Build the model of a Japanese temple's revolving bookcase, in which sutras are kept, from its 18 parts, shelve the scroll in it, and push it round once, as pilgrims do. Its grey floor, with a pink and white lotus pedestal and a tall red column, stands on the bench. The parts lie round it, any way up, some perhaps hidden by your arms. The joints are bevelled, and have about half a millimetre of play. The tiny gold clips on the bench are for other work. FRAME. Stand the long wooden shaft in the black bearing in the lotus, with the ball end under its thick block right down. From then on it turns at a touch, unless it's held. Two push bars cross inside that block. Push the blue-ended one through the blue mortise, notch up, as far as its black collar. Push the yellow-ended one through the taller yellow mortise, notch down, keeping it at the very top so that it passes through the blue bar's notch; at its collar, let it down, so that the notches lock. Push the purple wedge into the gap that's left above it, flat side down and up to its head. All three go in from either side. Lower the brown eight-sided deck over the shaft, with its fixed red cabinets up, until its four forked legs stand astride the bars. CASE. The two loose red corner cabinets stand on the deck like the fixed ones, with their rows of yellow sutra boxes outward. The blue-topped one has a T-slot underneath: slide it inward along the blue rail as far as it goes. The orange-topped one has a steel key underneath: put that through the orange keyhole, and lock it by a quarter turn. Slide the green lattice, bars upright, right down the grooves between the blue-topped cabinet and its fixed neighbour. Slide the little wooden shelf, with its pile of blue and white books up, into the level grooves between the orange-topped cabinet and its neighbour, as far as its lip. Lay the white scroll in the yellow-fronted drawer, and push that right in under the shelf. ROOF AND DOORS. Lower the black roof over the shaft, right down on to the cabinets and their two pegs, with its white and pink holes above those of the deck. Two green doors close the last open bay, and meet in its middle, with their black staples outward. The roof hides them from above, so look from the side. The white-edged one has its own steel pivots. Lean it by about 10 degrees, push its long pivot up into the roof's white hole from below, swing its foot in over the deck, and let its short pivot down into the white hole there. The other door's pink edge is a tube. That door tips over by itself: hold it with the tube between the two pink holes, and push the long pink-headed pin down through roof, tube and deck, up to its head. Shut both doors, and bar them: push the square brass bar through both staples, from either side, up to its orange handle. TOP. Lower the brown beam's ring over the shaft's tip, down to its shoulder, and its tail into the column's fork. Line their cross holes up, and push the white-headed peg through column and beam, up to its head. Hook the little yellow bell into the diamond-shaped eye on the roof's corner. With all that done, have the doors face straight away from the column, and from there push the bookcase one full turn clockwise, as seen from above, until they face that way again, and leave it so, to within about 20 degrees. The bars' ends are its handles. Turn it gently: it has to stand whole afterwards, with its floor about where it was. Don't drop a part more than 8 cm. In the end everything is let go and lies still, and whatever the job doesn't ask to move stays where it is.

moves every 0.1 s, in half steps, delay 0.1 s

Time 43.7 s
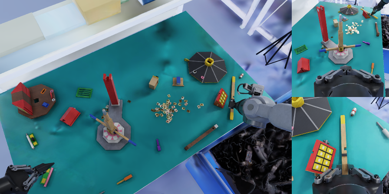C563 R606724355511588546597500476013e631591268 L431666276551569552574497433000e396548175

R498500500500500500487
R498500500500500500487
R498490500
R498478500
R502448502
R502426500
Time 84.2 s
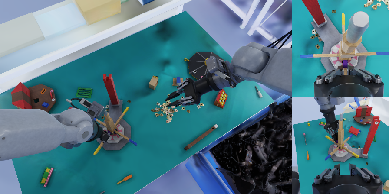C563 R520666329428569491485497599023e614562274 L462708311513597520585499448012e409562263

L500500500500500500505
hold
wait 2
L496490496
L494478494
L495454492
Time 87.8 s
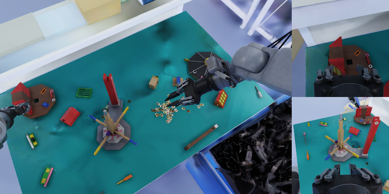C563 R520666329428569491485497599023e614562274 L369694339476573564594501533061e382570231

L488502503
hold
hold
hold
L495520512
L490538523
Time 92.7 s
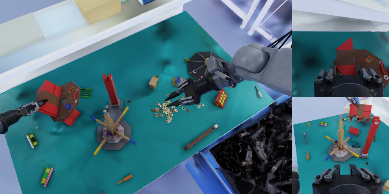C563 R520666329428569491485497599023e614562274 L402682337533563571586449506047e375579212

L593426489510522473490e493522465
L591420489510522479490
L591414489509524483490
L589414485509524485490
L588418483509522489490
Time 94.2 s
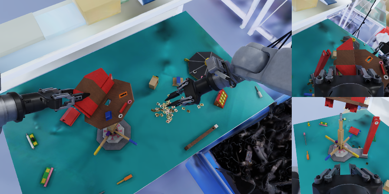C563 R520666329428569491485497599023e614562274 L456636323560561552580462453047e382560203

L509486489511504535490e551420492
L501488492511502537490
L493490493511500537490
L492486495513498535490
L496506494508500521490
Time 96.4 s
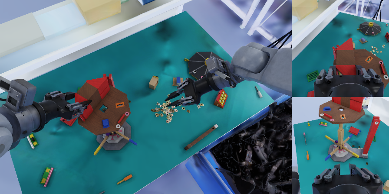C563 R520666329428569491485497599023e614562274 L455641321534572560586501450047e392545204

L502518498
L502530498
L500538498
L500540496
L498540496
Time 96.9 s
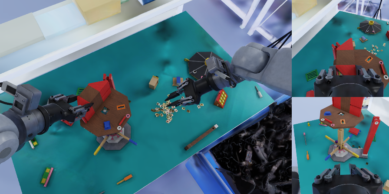C563 R520666329428569491485497599023e614562274 L455646321534572560586501450047e391546207

L500544496
L500542498e484524521
L500538496e484524519
L502528498
L502516498
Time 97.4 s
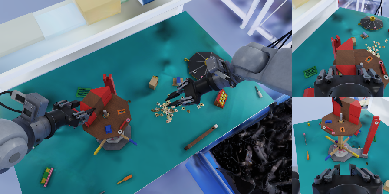C563 R520666329428569491485497599023e614562274 L455656321534572560586501450047e388550212

L502514498
L502514500
L502516498
L500512500
L500512500
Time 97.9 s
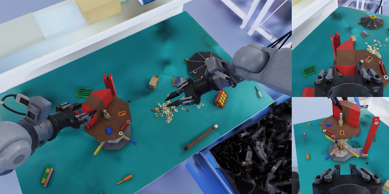C563 R520666329428569491485497599023e614562274 L455659321534572560586501450047e388552215

L500512500
L500510500
L500504502
hold
hold
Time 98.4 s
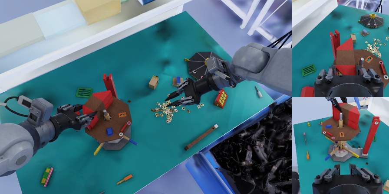C563 R520666329428569491485497599023e614562274 L455662321534572560586501450047e387552216

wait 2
L500506502
L500512502
L500518500
L500518500
L500522498
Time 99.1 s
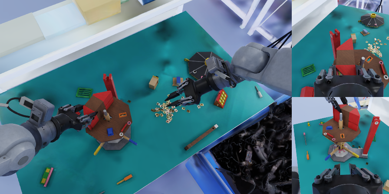C563 R520666329428569491485497599023e614562274 L455664321535572560586501450047e387553218

L498524500
L498532500
L500538500
L500542498
L500542498
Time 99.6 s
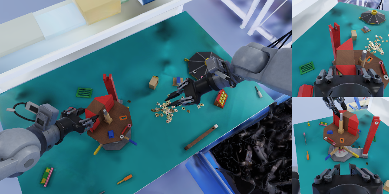C563 R520666329428569491485497599023e614562274 L455671321534572560586501450047e387556223

L500544498
L500544498
L500540498
L500534500
L500526500
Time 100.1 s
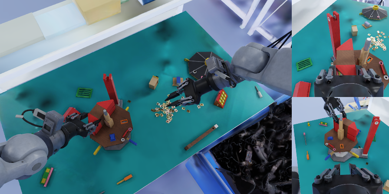C563 R520666329428569491485497599023e614562274 L455681321535572560586501450047e386561230

L500520500
L500516498
L500510500
L500510500
L500510500
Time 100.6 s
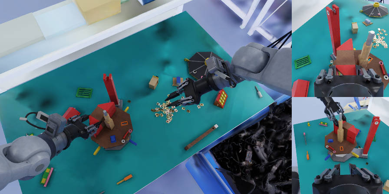C563 R520666329428569491485497599023e614562274 L454685321535572560586500450047e386563233

L500510498
L500510500
L500512500
L500512500
L500506500
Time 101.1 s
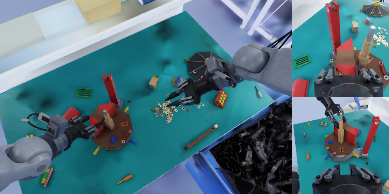C563 R520666329428569491485497599023e614562274 L454688321535572560586501450047e386564235

hold
hold
hold
L500500498500500500514
L500500498500500500507
L500502498500500500505
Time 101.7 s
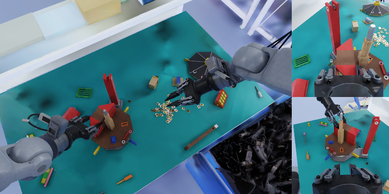C563 R520666329428569491485497599023e614562274 L454688321535572560586501450051e386564235

hold
hold
hold
L498490494
L495480492
L493456487
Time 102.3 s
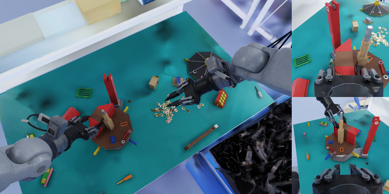C563 R520666329428569491485497599023e614562274 L454687320534572560586501450054e386564234

L489442481
L493452485500500500537
L497472492500500500537
L500490496500500500527
L502496498500500498509
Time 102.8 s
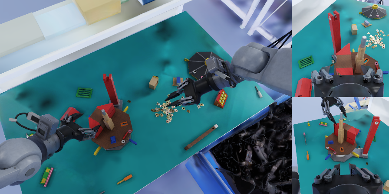C563 R520666329428569491485497599023e614562274 L452678317534572560586501449085e385559224

Le494508496
hold
hold
hold
hold
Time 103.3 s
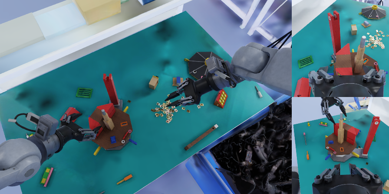C563 R520666329428569491485497599023e614562274 L452678317535572560586501450089e384560223

L489494507500492504500e500498498
L463486513495474512500e500494494
L449476506491464517500e503492490
L466476497491474513500e503492490
L490486497496490506500e500496496
L498496500
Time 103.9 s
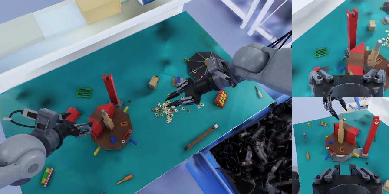C563 R520666329428569491485497599023e614562274 L444675318515578561594507468089e385558221

hold
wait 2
L498500504e500502504
L490498521502494500500e499506512
L480496545506486500500e500512526
L473496564508480501500e501518538
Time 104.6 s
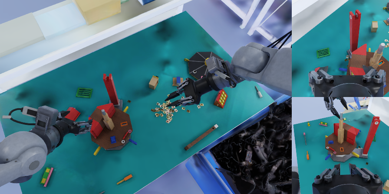C563 R520666329428569491485497599023e614562274 L442674321512578562596508471089e385559223

L470498578508476499500e500526548
L465498587508470497500e500536554
L459502591506464494500e501546558
L459508591507458493500e501554562
L455518585505454490500e503564564
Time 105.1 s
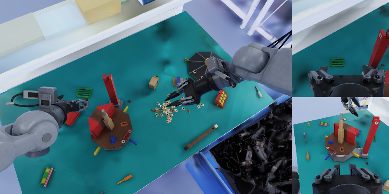C563 R520666329428569491485497599023e614562274 L433674340496573568600506499089e385568235

L458532569499450486500e503574560
L456546551493446483500e504582554
L457560531489444481500e504586548
L461574509486444479500e505590539
L467584487480444476500e506592531
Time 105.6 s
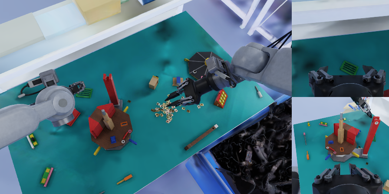C563 R520666329428569491485497599023e614562274 L422684352476578557590495544089e386586249

L472588468476444476500e506592523
L480588454476446478500e509588517
L490586445474452480500e507580509
L499576442474460480500e508570505
L502562450477468482500e506556498
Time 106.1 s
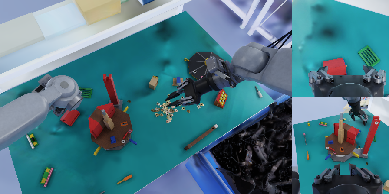C563 R520666329428569491485497599023e614562274 L418705341473593525559496580089e388607253

L499546460483476487500e504542496
L500528474491484493500e502526498
L499512490496492498500e502510498
L502504498
hold
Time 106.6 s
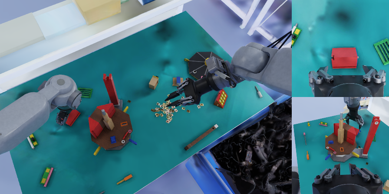C563 R520666329428569491485497599023e614562274 L418713334477597512546500589089e389615253

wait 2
L494524500
L490548501
L488558501
L488554501
L490538503e506536494
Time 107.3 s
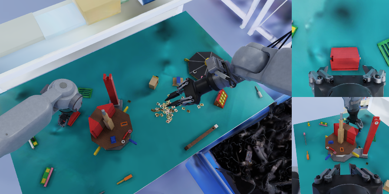C563 R520666329428569491485497599023e614562274 L417721335478597512546500589089e390618254

L492528501e505536492
L498516500
L498508502
L498502504502500500460
L500502502502500500460
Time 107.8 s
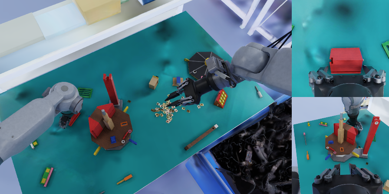C563 R520666329428569491485497599023e614562274 L416726335477597511546500589085e391623253

L500502502502500500460
L498502500500500502460
L498502500500500502460
L498502498500500500460
L498492498
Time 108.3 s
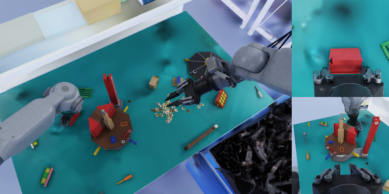C563 R520666329428569491485497599023e614562274 L416726336477597512546500589076e391623253

L498480498
L500448500
L502418504e487482491
L503438510e493490493
L503476508
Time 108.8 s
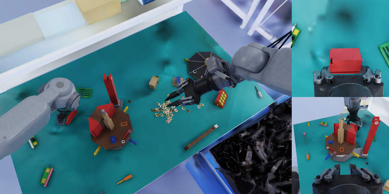C563 R520666329428569491485497599023e614562274 L415717335477597511546500589076e389620252

hold
hold
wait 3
R520502504496510502538 L503468508504506502490
R538504505492518505538 L507440517510512505490
R550506506489522507529 L512422525514514505490
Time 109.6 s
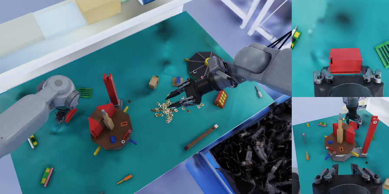C563 R522666329427568493489499599041e616563273 L416712336476596514548499588076e388619251

R532506503494514504510 L509448515510508505490
R530504500494514506500 L511448513510510505490
R534504501491518507500 L511438513511512507490
R546510500487522507500 L515424519513516507490
R528506498492514505500 L513448513510510505490e494466500
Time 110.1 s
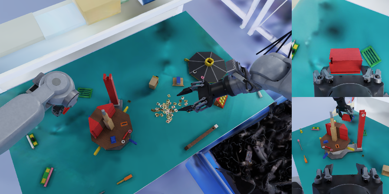C563 R532668330423564499504506600060e624566267 L418697340473593526557494582076e386614249

R528506496492514505500 L515448513510512505490e494462500
R533508495489518507500 L517440513511516509490
R541512493487522509500 L523426518515518509490
R524508496494514506500 L517454509510512505490
R523508494491514507500 L519454508511514507490e494466494
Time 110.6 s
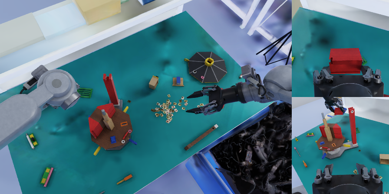C563 R540670329420560506518515597060e631571260 L422682343472588538567490573076e384606248

R529510490489518511500 L523442512515518509490e494458494
R535516487487520509500 L529436514515520509490
R533514485485520511500 L533440511515522511490
R531512484485522515500 L543440509517526511490
R527516486487518511500 L540454507513520509490e500464496
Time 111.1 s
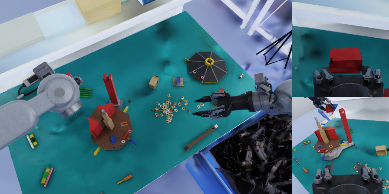C563 R547673327417554513532527591060e637576253 L428669346472580553579488560076e383600247

R521516484487518511500 L542458505511522509490e502460500
R524516482485522515500 L550452508515526511490
R520518479485518513500 L542462505511520507490
R516516479485516513500 L546472500509522507490
R514514479485520517500 L558466503513528511490
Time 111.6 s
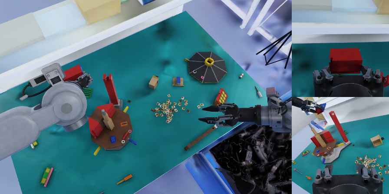C563 R553677323414547521542541581060e643584243 L438659348477571566590489543076e383594246

R512516481487516513500 L548474498509522509490e504472502
R506516478487514515500 L552482496507522507490e506470504
R506514478484518519500 L561480495509528509490
R506518476485514515500 L553486494507524509490
R500514478487514515500 L555492490505524508490
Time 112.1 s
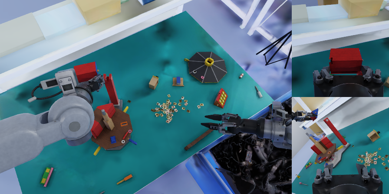C563 R556681318412538528547557568060e647592235 L451653347487564576598494521076e384590247

R496514478484516519500 L567492489507528509490
R498518476485514515500 L557494488506524506490
R494514477487512515500 L555500484504524506490
R490510477484514519500 L566502481503528508490
R490512477487512517500e503544460 L558504481504524506490
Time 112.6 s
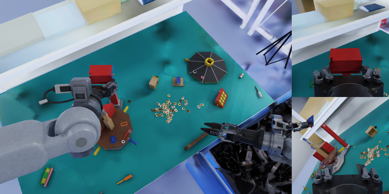C563 R555684313411530535545571554060e649601227 L465652345500560580600501500076e385589248

R488512477487510517500 L556510478502524506490
R484510479484512521500 L562516473501528508490e509490511
R483508481486512519500 L558516473499526508490
R479506480486510519500 L553518470499524508490
R476506478484510521500 L557520466499526508490
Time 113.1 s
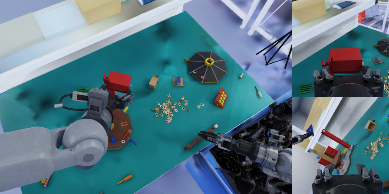C563 R552687308411521541538583540060e649612217 L479654339514559580597507478076e387588250

R478508478486510519500 L555526464498526506490
R476504480486510519500 L551530462496524506490
R472502480486510521500 L550534458495526508490
R472502480486508521500 L550532456495526508490
R469500482486508521500 L544536455493524507490
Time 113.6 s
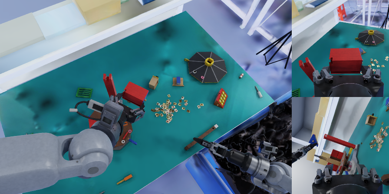C563 R546688303412511546525593526060e647621210 L492661330527562574589513456076e388588253

R467498483486508521500 L544538451493526507490
R465498481486506521500 L540540449493524507490
R465494483488506521500 L536542447493524507490
R465492483488506523500 L535542445491526507490
R463492483488506523500 L531544444491524509490
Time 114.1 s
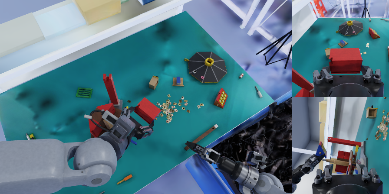C563 R539688299414501551509599514060e644631203 L502670318538567563576516437076e390588256

R463490485488506523500 L527544444491522509490
R461486485488504523500 L525546438489524507490
R461486487488504523500 L521544439489522507490
R475490492493502515500 L513528461494514506490
R471486490491502517500 L507512485498506502490
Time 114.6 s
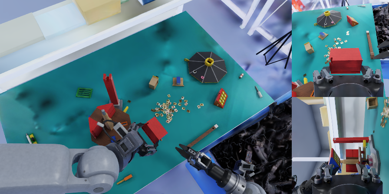C563 R530686295417490555491599504060e639641198 L508680304544575550562516423076e392588258

R465482491488504521500 L502502498e509482507
R459482487488502523500 Le511478507
R467482491492502519500
R474484494495502514500
R480486494495500512500
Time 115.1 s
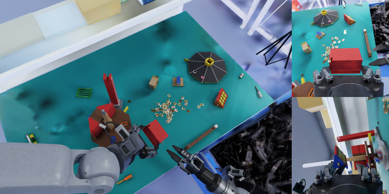C563 R523682293421482558475597496060e634647194 L508681303544575549560516422076e394586259

R484488497495500510500
R486490497497500508500
R486490497497500508500 Le508484505
R488490497497502508500 Le508484505
R488490497497502508500
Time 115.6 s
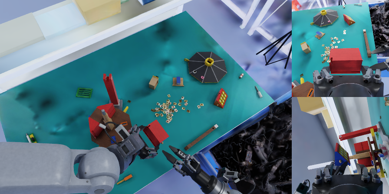C563 R519680292422478559469595494060e632650193 L508681303544575549560515422076e394585259

R490492497498500506500
R494496500
R496496500
hold
hold
